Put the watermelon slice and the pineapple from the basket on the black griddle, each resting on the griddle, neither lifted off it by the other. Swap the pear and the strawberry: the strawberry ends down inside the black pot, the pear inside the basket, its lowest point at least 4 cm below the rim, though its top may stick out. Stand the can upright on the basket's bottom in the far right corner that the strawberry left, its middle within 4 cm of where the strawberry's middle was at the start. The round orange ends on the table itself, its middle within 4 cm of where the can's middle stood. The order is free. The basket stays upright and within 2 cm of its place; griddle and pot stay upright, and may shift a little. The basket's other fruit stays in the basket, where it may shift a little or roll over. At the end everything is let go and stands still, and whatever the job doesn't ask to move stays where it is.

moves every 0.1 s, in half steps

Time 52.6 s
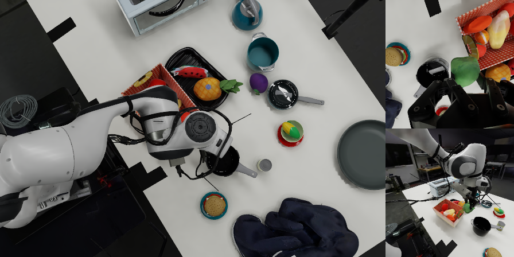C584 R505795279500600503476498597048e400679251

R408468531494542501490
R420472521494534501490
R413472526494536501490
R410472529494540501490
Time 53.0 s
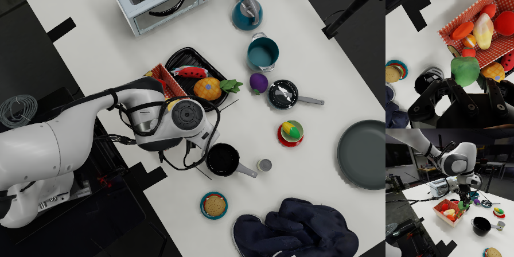C584 R497793286500600503497497600048e393677250

R422476516494532501490
R415478524494536499490
R409480527494542499490
R422482518494534499490
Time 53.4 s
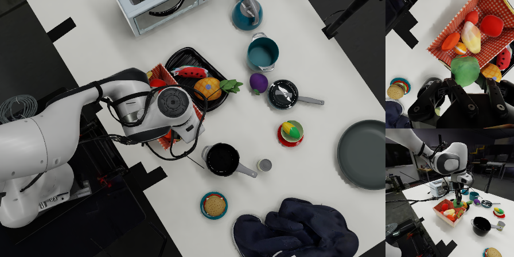C584 R489792293499600503516498599048e388676250

R417486523494536499490
R414490528494542499490
R428490517494534499490
R423494522496536499490
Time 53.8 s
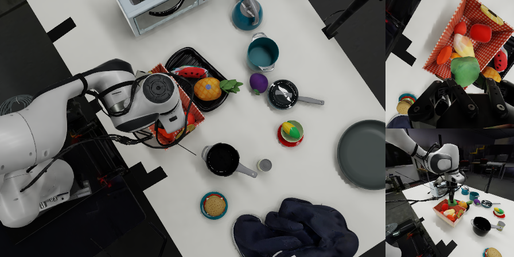C584 R480792300499600502534499594048e384675250

R420498527496542499490
R432498517496534499490
R425504526497538496490
R424512530497542496490
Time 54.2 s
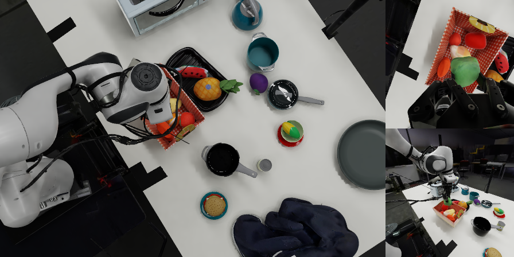C584 R472794305498600500551501586048e381675251

R437508522499534496490
R433520525499538496490
R433530525502544498490
R446524514502536498490
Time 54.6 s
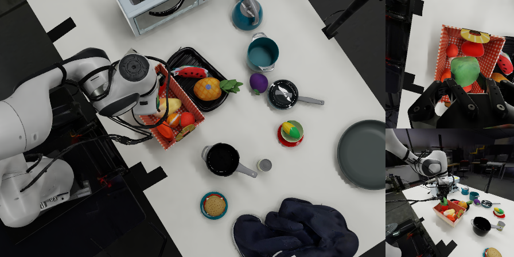C584 R465799311499600500566501575048e380675252

R449542511500534498490
R455556510500532498490
R465550507500526498490
R468556504500516498490
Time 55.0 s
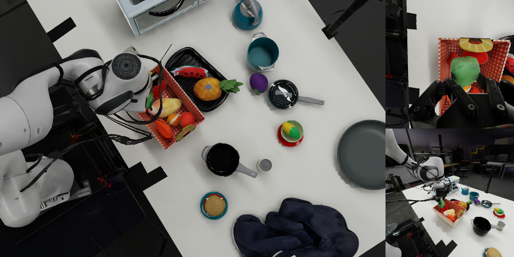C584 R460806314499600500576501565048e381675253

R474552501500508498490
R476550500
R477542498
R481534495
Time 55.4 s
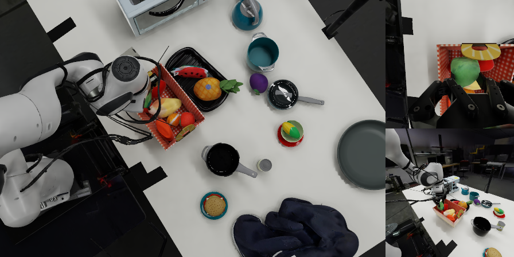C584 R458814316498600502578500562048e386676256

R483526495
R484522493
R486516492
R486514490495500497490
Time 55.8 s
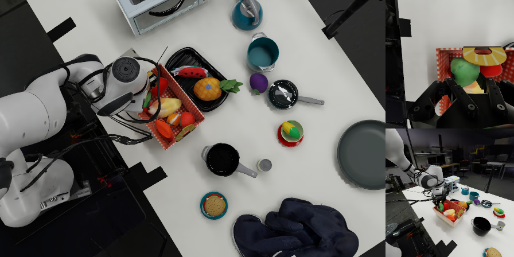C584 R457818316498600502578501562048e389677257

R488514490495500497490
R488514490495498495490
R488512490495498495490
R488508490497498494490
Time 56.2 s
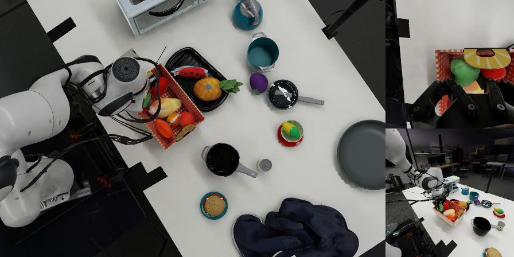C584 R456820317498600501579501562048e391677258

R488502490
R490498488
R490496488
R490494488
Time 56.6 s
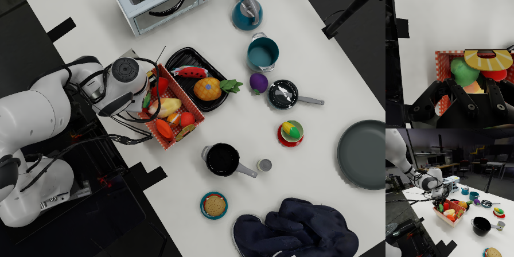C584 R456821317499600501578500562048e391677258

R492494487
R494492489
R498490488
R501490492
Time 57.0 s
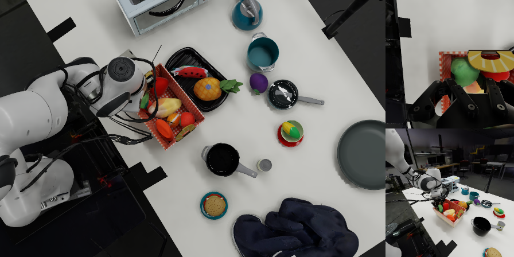C584 R455821316500600500578500562048e390677258

R503494493
R502498498
hold
hold
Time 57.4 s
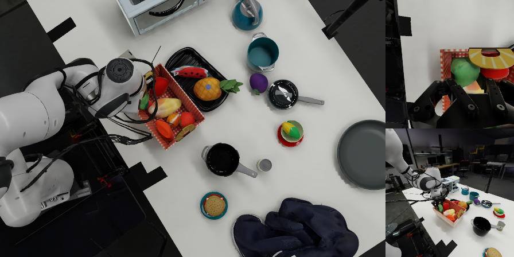C584 R455820315501600500578499562048e388677257

hold
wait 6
R500502502498500502514
R502500502498500502508
R502498502500500502508
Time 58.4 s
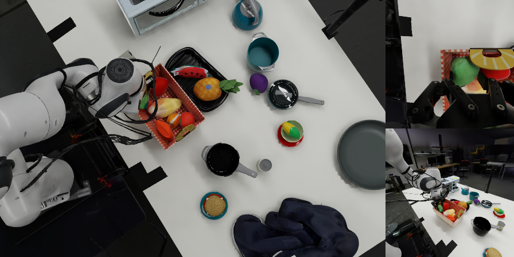C584 R455820315500600500578500562056e389677257

R502496502
R502496502
R502496502
R506480497
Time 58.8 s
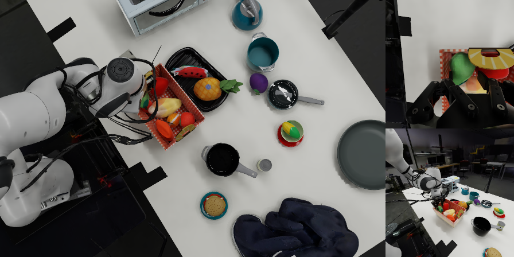C584 R455820315500600500578500562056e389677257

R509464494
R516450489497490496507
R523440482496478489507
R533446471493466483505
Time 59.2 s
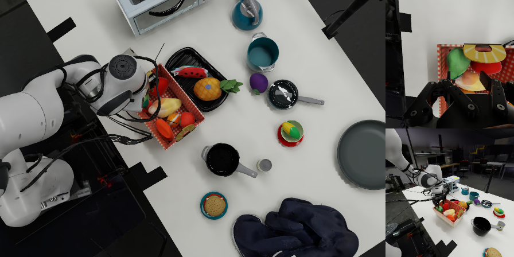C584 R458815315502600499575499566063e387676256

R543456459488458478500
R550472452485454476500
R554484449485452474500
R556494451487452474500
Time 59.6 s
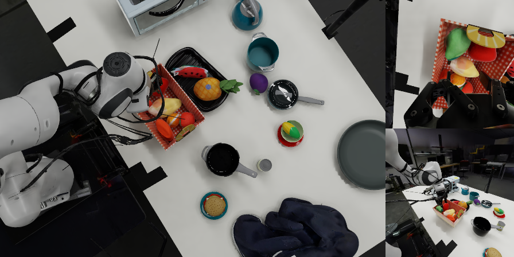C584 R465811311512599493562498578063e384676255

R558500453489450474500
R555506455489448474500
R552512460491450475500
R533512471495462483500
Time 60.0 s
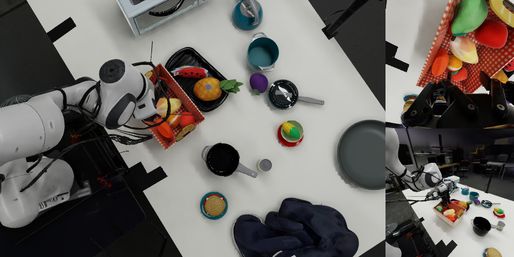C584 R476810304529595490540498592063e386676254

R527516479495466487500
R524516485498468488500
R522516488498470488500
R518516489500474490500
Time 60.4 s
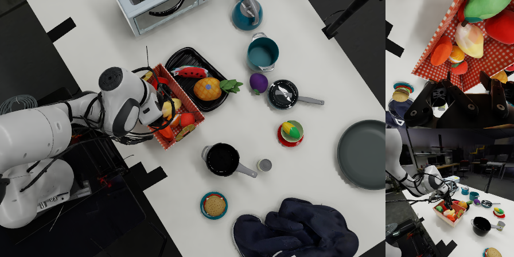C584 R481812300536593490526500597063e388676253

R511516494501480492500
R508516499502482491500
R507514503503484493500
R509514504503484493500
